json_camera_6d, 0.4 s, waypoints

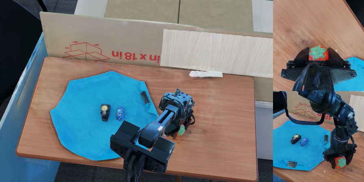R 113 107 1023, 0 53 85, -75 56 -35, 37. Camera 965, 0 -52 -85
{"arm": {"position": [0.113, 0.107, 1.023], "rotation": [0.659, 0.635, -0.403, -0.752, 0.559, -0.349], "gripper": 0.037}}

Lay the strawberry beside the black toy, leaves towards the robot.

{"arm": {"position": [0.115, 0.094, 1.008], "rotation": [0.660, 0.642, -0.392, -0.751, 0.578, -0.319], "gripper": 0.030}}
